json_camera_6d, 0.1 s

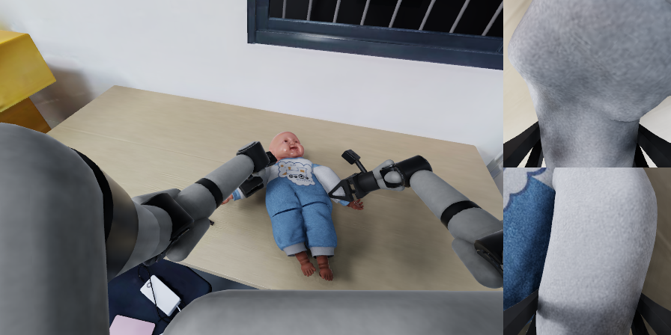R 273 78 798, -64 34 69, 68 -18 71, 64. L -21 60 817, 0 46 89, 58 73 -37, 65. Base. Camera 691, 0 -70 -71
{"right": {"position": [0.273, 0.078, 0.798], "rotation": [-0.370, -0.922, 0.113, 0.677, -0.185, 0.713], "gripper": 0.064}, "left": {"position": [-0.021, 0.060, 0.817], "rotation": [0.816, -0.513, 0.266, 0.578, 0.727, -0.371], "gripper": 0.065}, "base": [0.000, 0.000, 0.000]}

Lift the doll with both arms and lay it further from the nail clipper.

{"right": {"position": [0.274, 0.082, 0.806], "rotation": [-0.370, -0.923, 0.104, 0.677, -0.191, 0.710], "gripper": 0.024}, "left": {"position": [-0.021, 0.063, 0.825], "rotation": [0.816, -0.516, 0.261, 0.578, 0.728, -0.369], "gripper": 0.024}, "base": [0.000, 0.000, 0.000]}
